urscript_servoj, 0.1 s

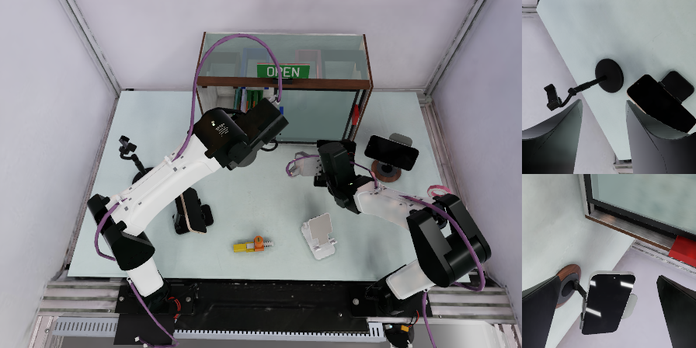R joints 29 88 42 8 28 -71, 386 -210 123, 84 -6 -53, 53 -2 85, 86. L joints -52 99 112 -81 -41 6, 294 121 303, 70 19 -69, -48 -59 -65, 39. Camera -169 6 955, 51 2 -86, 2 -100 -2
servoj([0.5125, 1.5299, 0.7363, 0.1432, 0.4855, -1.2426]) # right
rq_move(2) # right
servoj([-0.9032, 1.7288, 1.9627, -1.4107, -0.7237, 0.1006]) # left
rq_move(140) # left

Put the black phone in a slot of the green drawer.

servoj([0.2886, 1.3165, 0.7655, -0.1713, 0.2311, -1.1859]) # right
rq_move(1) # right
servoj([-0.9035, 1.7394, 1.9611, -1.4013, -0.7166, 0.1044]) # left
rq_move(137) # left
